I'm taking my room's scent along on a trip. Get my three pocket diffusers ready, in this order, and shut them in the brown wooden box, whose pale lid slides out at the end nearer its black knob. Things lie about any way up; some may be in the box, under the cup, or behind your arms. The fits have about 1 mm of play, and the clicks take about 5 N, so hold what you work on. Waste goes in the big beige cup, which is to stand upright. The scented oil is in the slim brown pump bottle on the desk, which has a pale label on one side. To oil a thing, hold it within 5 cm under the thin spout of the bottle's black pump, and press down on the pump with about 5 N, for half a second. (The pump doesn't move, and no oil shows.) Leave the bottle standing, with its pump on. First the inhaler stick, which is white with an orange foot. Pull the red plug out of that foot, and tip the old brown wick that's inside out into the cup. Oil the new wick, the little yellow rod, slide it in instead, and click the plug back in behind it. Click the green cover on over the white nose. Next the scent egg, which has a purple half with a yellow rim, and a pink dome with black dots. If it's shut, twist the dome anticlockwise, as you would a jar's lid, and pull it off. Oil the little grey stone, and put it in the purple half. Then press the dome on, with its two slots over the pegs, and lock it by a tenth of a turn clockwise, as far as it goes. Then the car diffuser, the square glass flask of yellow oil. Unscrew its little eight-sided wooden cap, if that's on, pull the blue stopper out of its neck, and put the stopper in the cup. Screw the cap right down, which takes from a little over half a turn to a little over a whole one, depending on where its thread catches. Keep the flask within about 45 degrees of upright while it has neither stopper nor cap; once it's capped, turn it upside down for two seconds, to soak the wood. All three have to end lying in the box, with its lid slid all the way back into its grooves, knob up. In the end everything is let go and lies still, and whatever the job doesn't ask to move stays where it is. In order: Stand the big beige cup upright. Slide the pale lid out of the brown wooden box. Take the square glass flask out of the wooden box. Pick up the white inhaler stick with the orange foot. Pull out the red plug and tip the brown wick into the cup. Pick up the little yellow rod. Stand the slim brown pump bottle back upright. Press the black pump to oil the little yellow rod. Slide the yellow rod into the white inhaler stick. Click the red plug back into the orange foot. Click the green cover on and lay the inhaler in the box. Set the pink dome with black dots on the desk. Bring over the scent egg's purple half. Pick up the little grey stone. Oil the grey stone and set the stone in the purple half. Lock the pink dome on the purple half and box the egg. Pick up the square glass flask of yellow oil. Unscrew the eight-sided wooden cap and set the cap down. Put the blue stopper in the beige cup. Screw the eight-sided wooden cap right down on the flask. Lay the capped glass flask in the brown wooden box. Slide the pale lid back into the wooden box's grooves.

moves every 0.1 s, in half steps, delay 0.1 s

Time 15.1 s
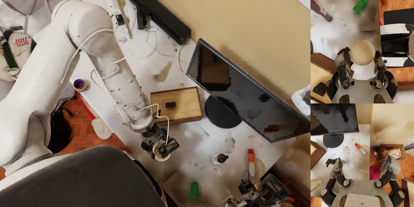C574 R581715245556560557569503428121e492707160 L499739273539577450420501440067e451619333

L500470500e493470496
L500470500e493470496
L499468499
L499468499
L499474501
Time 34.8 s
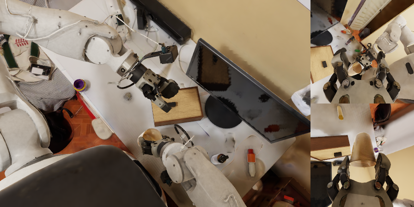C574 R485721283461585536410472467081e555648196 L507672302576530443475432431083e391612338

R491516503499494487490
R491518503499496490490
R489522505499496487490
R483524502500494486490e476458553
R482524504500494486490e472448557
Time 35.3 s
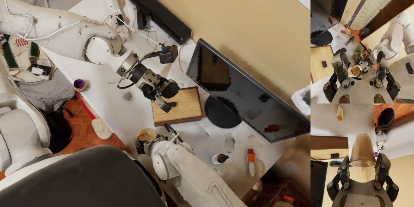C574 R481726283468589534409481463081e552642206 L507672302576530443475432431083e391612338

R491524503500492483490
R491518503499494487490
R490518504499496490490e472472540
R490522507500496489490e468466545
R494524506502496487490
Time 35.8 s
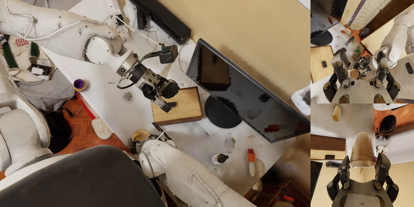C574 R477732284476592532409491459081e545634217 L507672302576530443475432431083e391612338

R491520503499496490490
R491518503500496492490e465474536
R491518503500496492490e461466537
R500512503500498492490
R501510504
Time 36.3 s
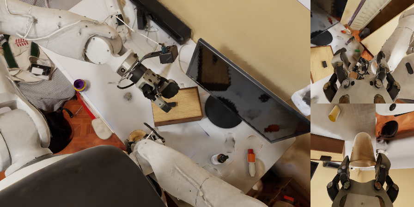C574 R475737284483594531410498456081e537629226 L507672302576530443475432431083e391612338

R501512501
R501514501e484488512
R499514501e481486515
R503510503
R504510502500498497490
